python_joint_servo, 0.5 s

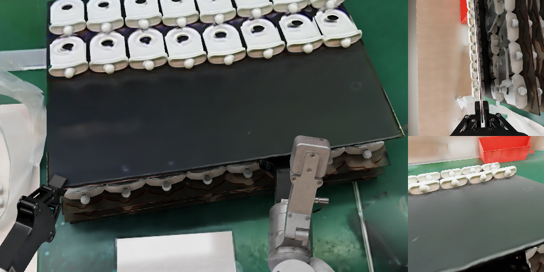R joints -8 2 -28 -88 8 0 -40, 488 -131 88, 95 -20 -22, -21 -98 -1, 70. L joints 24 15 -8 -104 71 -34 -4, 420 201 140, 86 -47 -17, -20 0 -98, 4. Camera 118 40 905, 42 -5 -91, -11 -99 0
right.servo_j([-0.135, 0.041, -0.491, -1.537, 0.132, -0.008, -0.700])
right.gripper.move(0.070)
left.servo_j([0.418, 0.258, -0.143, -1.821, 1.243, -0.591, -0.070])
left.gripper.move(0.004)

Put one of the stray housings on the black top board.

right.servo_j([-0.134, 0.041, -0.492, -1.536, 0.132, -0.009, -0.700])
right.gripper.move(0.040)
left.gripper.move(0.000)
